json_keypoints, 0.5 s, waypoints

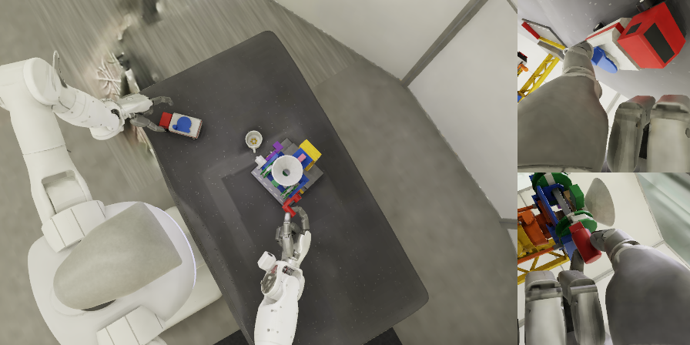R 487 -85 272, 14 92 36, -70 -16 70, 15, tips -45 -86 192, -43 -107 192, -23 -77 97, -4 -81 91, 15 -88 82. L 284 430 83, 39 -41 -83, 72 70 -1, 85, tips -56 51 200, -56 151 198, -21 75 100, -1 76 94, 18 83 84. Camera 385 -87 1322, 8 14 -99, 87 -50 0
{"right": {"points": [470.4, -196.0, 228.8, 499.8, -82.4, 259.4, 475.1, -88.2, 284.2], "thumb": [-45.3, -85.7, 192.2], "index": [-42.7, -107.5, 192.3], "middle": [-23.1, -77.4, 96.7], "ring": [-3.6, -80.5, 90.8], "little": [15.5, -87.7, 82.0]}, "left": {"points": [237.3, 478.9, 182.1, 321.4, 466.2, 82.4, 246.4, 393.0, 83.6], "thumb": [-56.2, 51.2, 199.6], "index": [-56.1, 151.3, 197.8], "middle": [-20.6, 75.4, 100.5], "ring": [-1.0, 76.1, 94.2], "little": [18.2, 82.8, 84.5]}}

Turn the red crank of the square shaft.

{"right": {"points": [472.2, -194.8, 222.5, 499.0, -81.8, 256.1, 479.0, -86.7, 276.0], "thumb": [-45.4, -85.5, 192.3], "index": [-42.8, -107.9, 192.5]}, "left": {"points": [237.3, 478.7, 182.0, 322.3, 467.1, 82.4, 245.3, 391.8, 83.7], "thumb": [-56.1, 51.5, 199.7], "index": [-55.8, 150.8, 197.9]}}
